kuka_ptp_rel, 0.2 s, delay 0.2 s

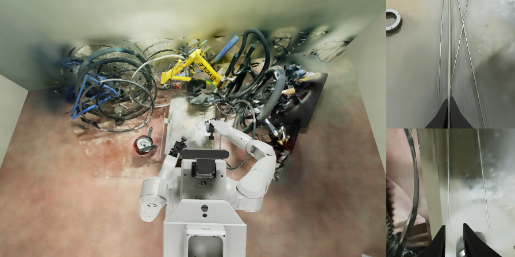R joints -40 -35 76 82 54 33 64, 506 -111 62, 0 0 -100, 7 100 0, 18. L joints -23 15 -13 -100 -5 30 16, 397 125 36, 58 -35 -74, -52 -86 0, 2. Camera 32 43 1557, 31 0 -95, 2 -100 0

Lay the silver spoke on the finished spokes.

R: PTP_REL {A1 0.09, A2 0.42, A3 0.23, A4 -1.12, A5 0.67, A6 0.23, A7 -0.93}
R: GRIP(19.2)
L: PTP_REL {A1 0.10, A2 -0.02, A3 -0.01, A4 0.45, A5 0.01, A6 -0.38, A7 -0.02}
L: GRIP(0.0)
